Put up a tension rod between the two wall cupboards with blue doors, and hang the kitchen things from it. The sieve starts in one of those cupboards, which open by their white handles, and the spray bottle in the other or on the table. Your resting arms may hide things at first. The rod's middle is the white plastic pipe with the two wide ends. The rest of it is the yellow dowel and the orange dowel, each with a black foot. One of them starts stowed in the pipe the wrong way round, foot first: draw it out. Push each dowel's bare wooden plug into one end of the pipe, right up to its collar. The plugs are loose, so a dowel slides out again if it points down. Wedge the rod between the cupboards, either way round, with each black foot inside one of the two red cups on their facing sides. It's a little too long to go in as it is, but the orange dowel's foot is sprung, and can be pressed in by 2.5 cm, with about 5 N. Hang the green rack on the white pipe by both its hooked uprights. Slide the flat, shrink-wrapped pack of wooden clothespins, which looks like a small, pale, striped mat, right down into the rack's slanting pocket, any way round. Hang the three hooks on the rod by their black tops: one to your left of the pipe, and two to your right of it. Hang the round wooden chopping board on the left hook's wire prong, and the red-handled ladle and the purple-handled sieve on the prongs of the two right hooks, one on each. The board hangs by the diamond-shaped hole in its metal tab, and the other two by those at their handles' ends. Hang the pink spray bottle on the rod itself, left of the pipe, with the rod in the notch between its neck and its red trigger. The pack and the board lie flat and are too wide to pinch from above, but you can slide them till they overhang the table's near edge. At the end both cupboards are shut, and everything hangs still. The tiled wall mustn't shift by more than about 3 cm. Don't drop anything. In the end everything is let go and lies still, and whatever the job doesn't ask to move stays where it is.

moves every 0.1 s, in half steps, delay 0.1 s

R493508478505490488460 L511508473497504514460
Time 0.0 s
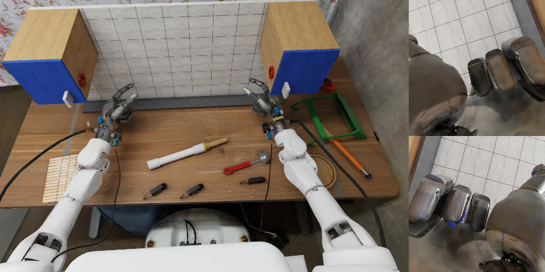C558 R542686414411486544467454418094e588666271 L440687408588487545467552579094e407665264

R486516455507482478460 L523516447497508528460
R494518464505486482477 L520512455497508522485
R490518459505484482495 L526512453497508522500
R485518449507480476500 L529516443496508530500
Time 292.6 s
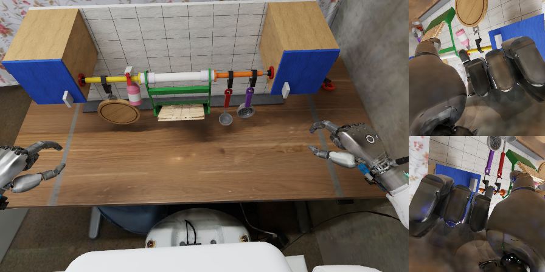C558 R578658342443566549498558419034e605648212 L406658328549566557485442580034e388635199

hold
hold
hold
hold
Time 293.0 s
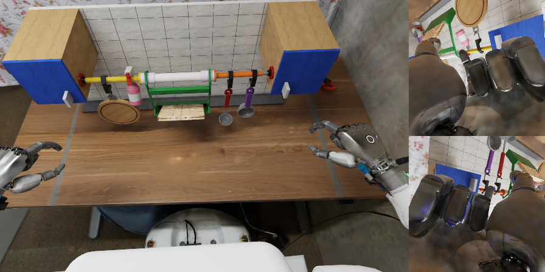C558 R578658342443566549498558419034e605648212 L406658328549566557485442580034e388635199

hold
hold
hold
hold
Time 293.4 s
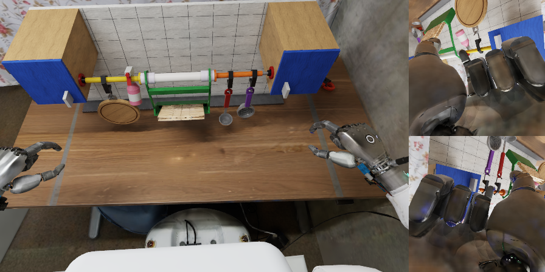C558 R578658342443566549498558419034e605648212 L406658328549566557485442580034e388635199

hold
hold
hold
hold
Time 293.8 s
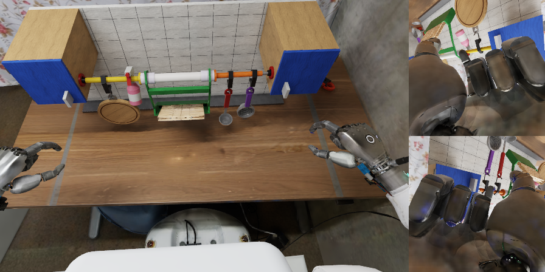C558 R578658342443566549498558419034e605648212 L406658328549566557484442580034e388635199

done
